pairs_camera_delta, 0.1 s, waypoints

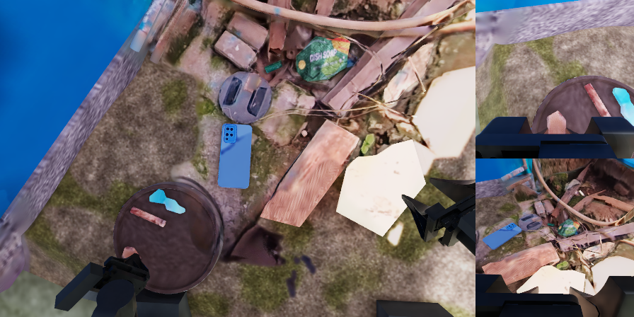R 308 57 475, -34 -64 69, 85 -53 -8, 51. L -248 244 664, -40 -47 79, 71 -70 -6, 27. Camera 760, -9 1 -100

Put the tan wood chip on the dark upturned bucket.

R: position x=+0 y=+0 z=+0 rotation rx=+0.3 ry=+0.2 rz=+0.4 grip=+1 | L: position x=-1 y=+0 z=+6 rotation rx=+0.3 ry=-0.2 rz=-0.3 grip=-27
